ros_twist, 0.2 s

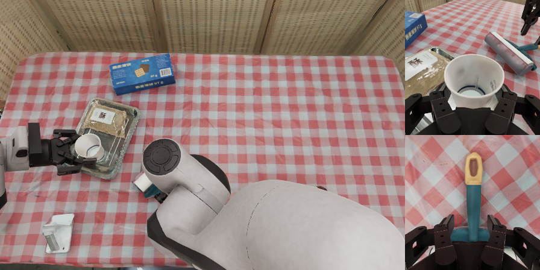R 393 55 61, 2 -2 -100, -78 62 -3, 50. L 476 328 68, 29 -81 -51, -91 -40 12, 65. Camera 253 -19 860, 35 2 -94, 8 -100 1

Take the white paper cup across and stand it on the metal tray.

right_twist: {linear: {x: 0.000, y: -0.002, z: -0.043}, angular: {x: 0.01, y: 0.01, z: 0.02}}
right_gripper: {position: 0.050}
left_twist: {linear: {x: 0.000, y: 0.000, z: -0.010}, angular: {x: 0.00, y: 0.00, z: 0.00}}
left_gripper: {position: 0.065}
